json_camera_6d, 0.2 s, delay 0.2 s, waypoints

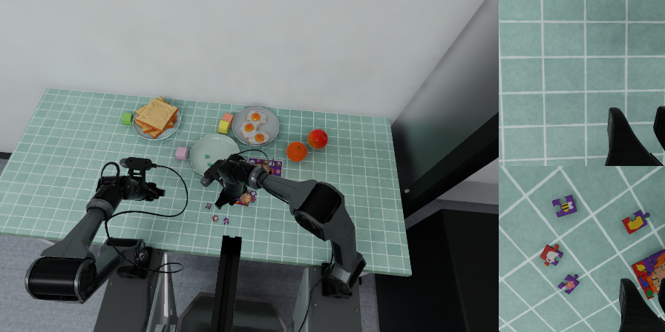R -51 104 988, -3 46 89, 65 -66 36, 24. L -320 81 965, 2 14 99, 99 10 -3, 27. Camera 979, 2 -46 -89
{"right": {"position": [-0.051, 0.104, 0.988], "rotation": [-0.755, -0.594, 0.277, 0.655, -0.662, 0.365], "gripper": 0.024}, "left": {"position": [-0.320, 0.081, 0.965], "rotation": [0.103, -0.985, 0.139, 0.994, 0.100, -0.031], "gripper": 0.027}}

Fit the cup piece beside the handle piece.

{"right": {"position": [-0.125, 0.160, 0.975], "rotation": [-0.300, -0.848, 0.438, 0.954, -0.251, 0.166], "gripper": 0.025}, "left": {"position": [-0.320, 0.081, 0.965], "rotation": [0.111, -0.984, 0.142, 0.994, 0.107, -0.035], "gripper": 0.028}}
